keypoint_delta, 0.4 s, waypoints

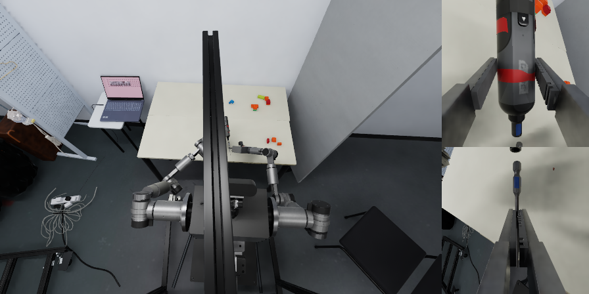R 72 1250 683, -66 62 43, 75 59 30, 2. L 43 1212 799, 58 52 63, 75 -65 -16, 35. Camera 1338, 0 87 48, 100 0 0

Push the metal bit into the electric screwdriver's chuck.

R496498504505503502498497499 L502499500474522504526477494
